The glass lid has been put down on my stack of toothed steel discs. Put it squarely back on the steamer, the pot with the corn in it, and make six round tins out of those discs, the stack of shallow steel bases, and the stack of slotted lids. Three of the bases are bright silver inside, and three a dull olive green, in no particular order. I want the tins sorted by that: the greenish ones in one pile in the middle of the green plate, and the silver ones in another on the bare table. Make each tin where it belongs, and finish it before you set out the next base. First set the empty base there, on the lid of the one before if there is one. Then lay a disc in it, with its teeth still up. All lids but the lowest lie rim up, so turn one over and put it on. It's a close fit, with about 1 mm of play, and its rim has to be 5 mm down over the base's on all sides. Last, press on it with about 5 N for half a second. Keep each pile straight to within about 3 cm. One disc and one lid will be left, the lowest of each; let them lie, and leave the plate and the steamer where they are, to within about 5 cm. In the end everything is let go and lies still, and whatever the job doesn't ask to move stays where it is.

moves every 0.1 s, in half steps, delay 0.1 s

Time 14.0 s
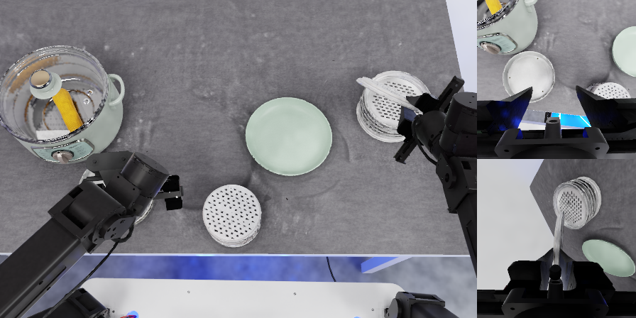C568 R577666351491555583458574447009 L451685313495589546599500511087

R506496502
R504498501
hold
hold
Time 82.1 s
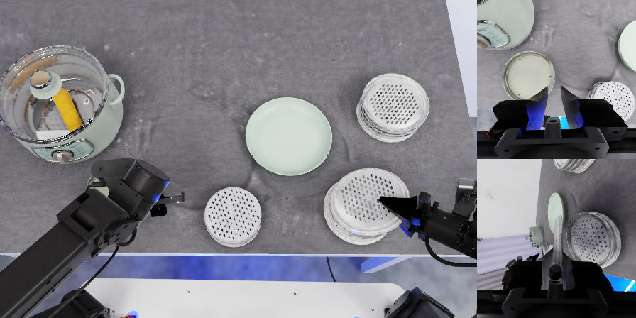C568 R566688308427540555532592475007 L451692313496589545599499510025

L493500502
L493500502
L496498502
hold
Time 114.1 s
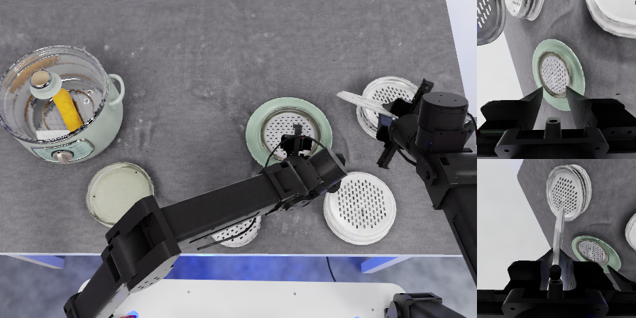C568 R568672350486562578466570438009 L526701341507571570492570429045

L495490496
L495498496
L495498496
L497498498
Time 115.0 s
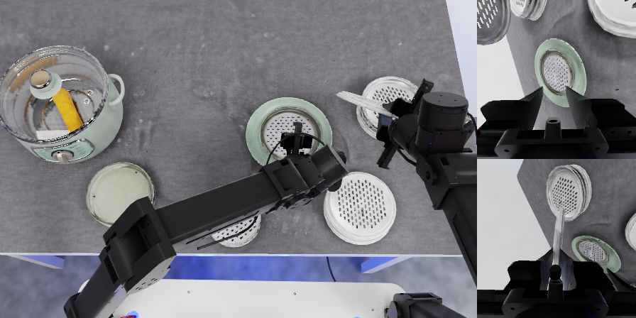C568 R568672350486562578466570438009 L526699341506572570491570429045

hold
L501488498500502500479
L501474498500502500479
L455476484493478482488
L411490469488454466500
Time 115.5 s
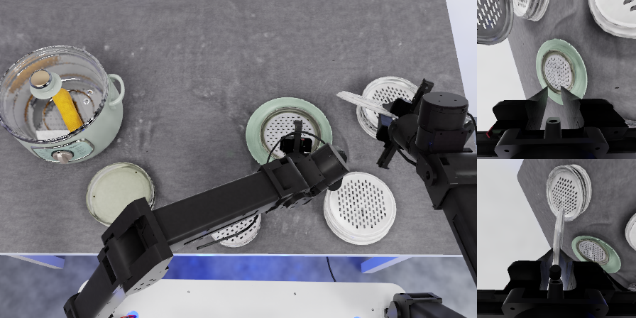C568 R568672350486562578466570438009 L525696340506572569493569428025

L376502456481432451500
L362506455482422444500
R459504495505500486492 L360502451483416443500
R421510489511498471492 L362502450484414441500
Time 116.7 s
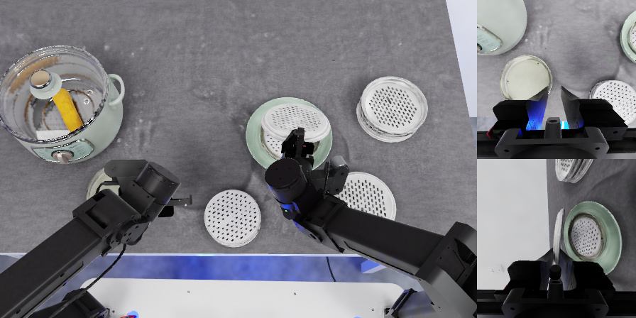C568 R525689345506534594498594466009 L452696314495588546600502507025

R507500500
R504506498
R504508498
R505508496
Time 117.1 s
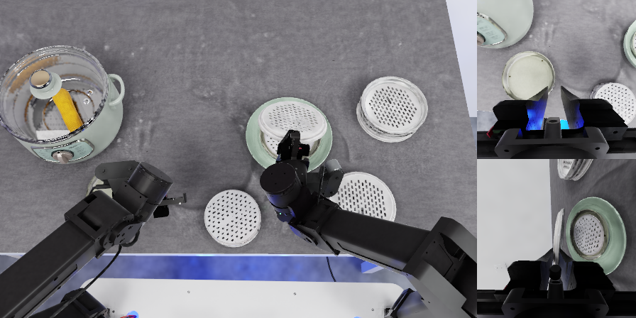C568 R525689345507531595497595469009 L451696314495589545599500511025

R504508498
R504506498
hold
hold
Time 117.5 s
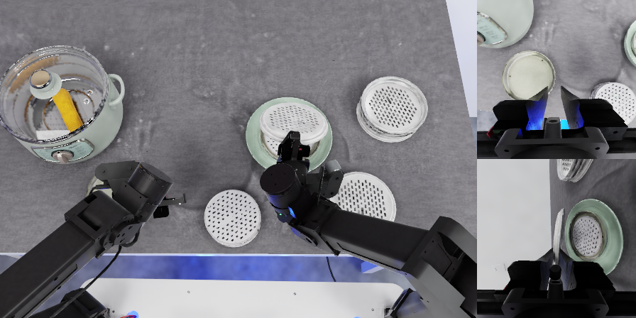C568 R525690345508531595498595469009 L451696313495589545599500511025

hold
hold
hold
R499516504 L499522522
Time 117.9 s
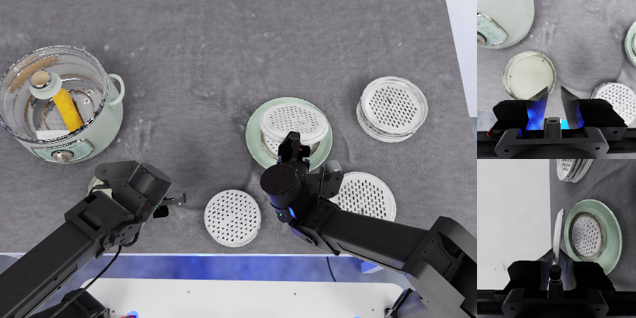C568 R525690345508531595498595469009 L450696314494589545599501511025

R497534510 L496544542
R498538509 L498552546
R496528505 L504548538
R496512502 L508538523504502495500
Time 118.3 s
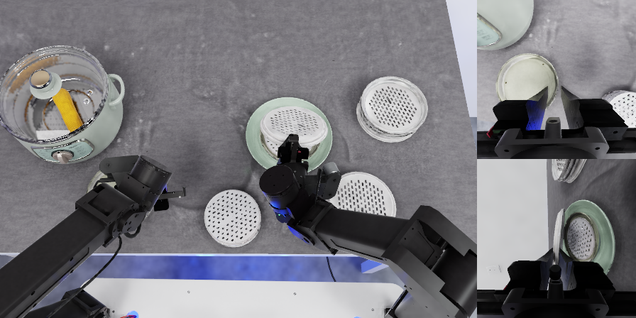C568 R526696346509532594499595468009 L448704319492589544599503512025

R496504502 L508532513
R496498502 L508518506
R494500501 L508506506
R494500501 L508500503
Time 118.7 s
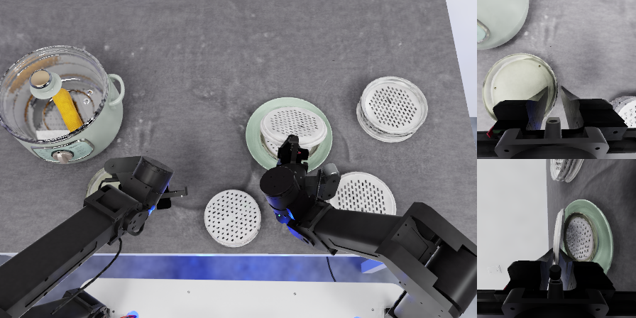C568 R526696346509531595499595469009 L449709321493589546599502512025

R494500501 L507500500
R494500501 L506502499
L506500499
L506500499
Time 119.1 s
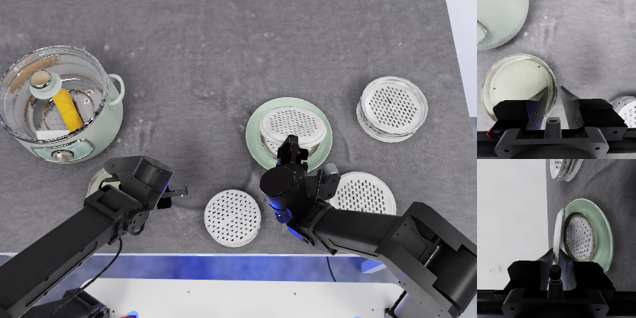C568 R526697346508532595498595469009 L449709322493589546599502512025

L504502501
L503500500
hold
hold
hold
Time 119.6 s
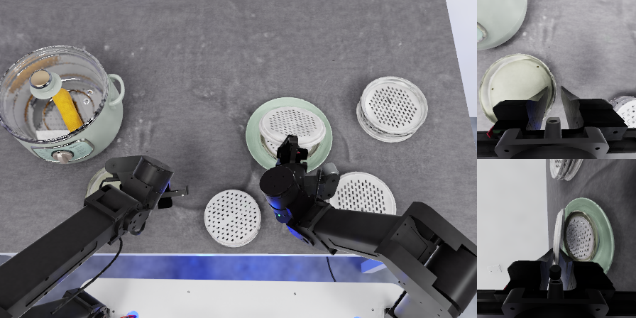C568 R525696346508531595498595469009 L449709322494589546599501511025

hold
hold
R501510498492500501540
R501520496483500503540
R502520497473500503540
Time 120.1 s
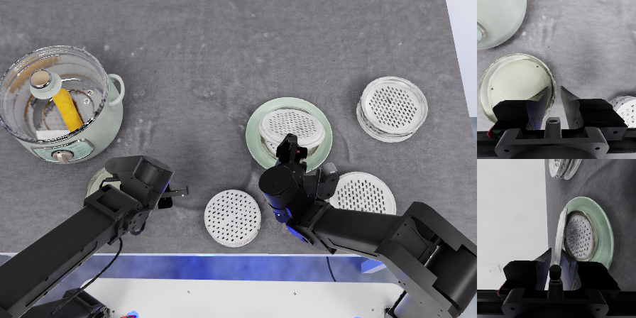C568 R525697346507534594498594466026 L449709322494589546599501511025

R504512501469502502523
R506512502463502503510
R508520499460502500500
R509528494457500501500
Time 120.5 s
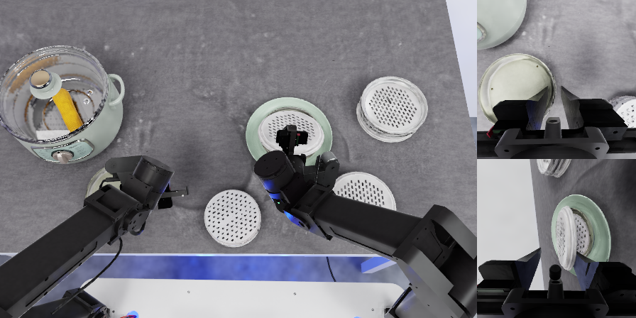C568 R524699347506551586496586450058 L449709321494589546599501511025

R509530492459500502500
R507532483456502502500
R507532478454502501500
R506530475450502500500
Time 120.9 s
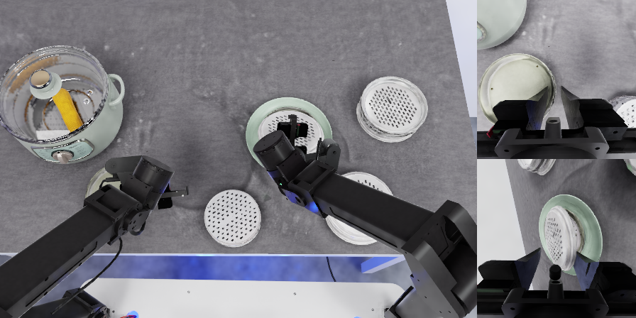C568 R524702347505570571494571430059 L449709321494589546599501511025

R509528474447502501500
R509528474449502502500
R510528473452502502500
R513526472463500500500
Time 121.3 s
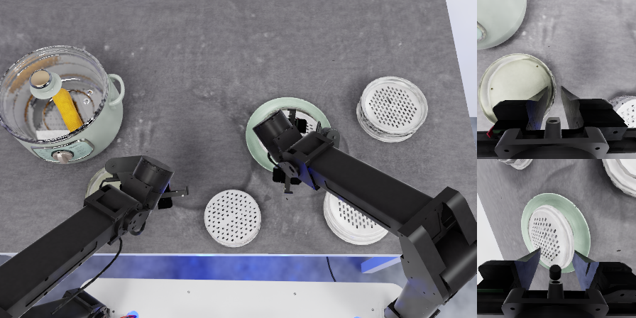C568 R524706344503588547493547412059 L449709321494589546599501511025

R519520471471502499500
R517512480484502498500
R511506488491500498500
R508504493
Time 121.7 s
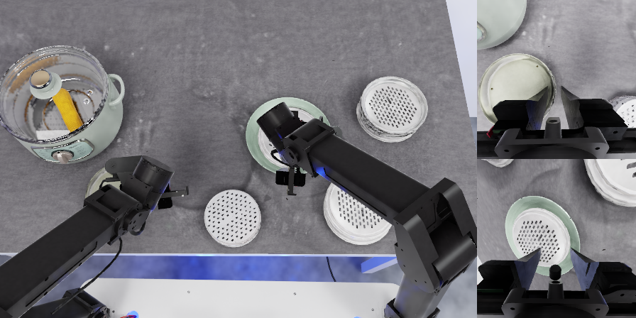C568 R525709341502594534492534406059 L449709321494589546599501511025

R508504493
R509504494
R509504494
R508502496
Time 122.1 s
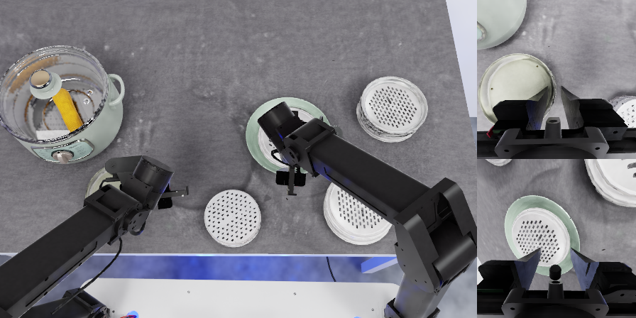C568 R525709341502594534492534406059 L449709321494589546599501511025

R504502498
hold
hold
hold
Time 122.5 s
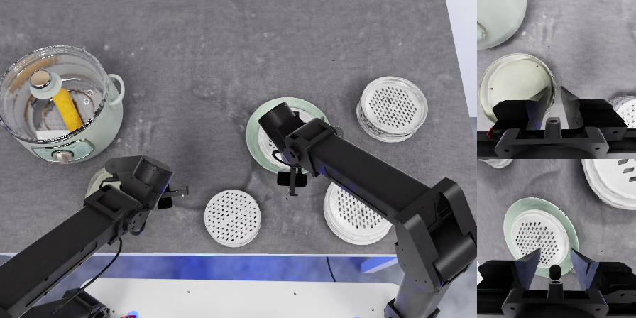C568 R526709340502594533492533406059 L449709321494589546599501511025

R501504506
R500506510
R501506518
R499502524
R499500524
R499500522
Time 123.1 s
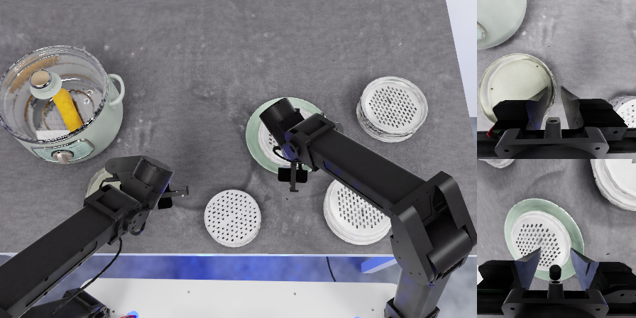C568 R527710343503595532492533406059 L449709321494589546599501511025

R497492500
R497486480
R495466479
R496452485
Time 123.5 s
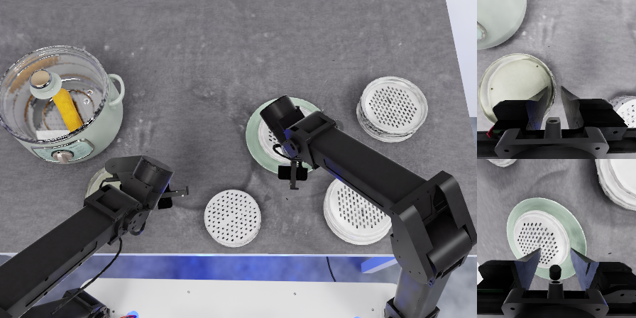C568 R526709343502595533493533406059 L449709321494589546599501511025

R502456534
R506468576
R511504606
R510530607
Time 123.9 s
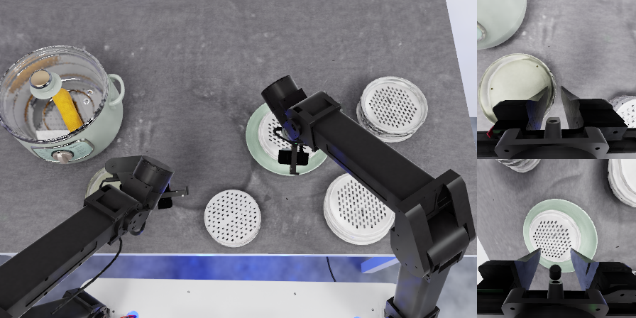C568 R527702352502594534491534406059 L449709321494589546599501511025

R504526565
R501510523
R494496501
R494498501
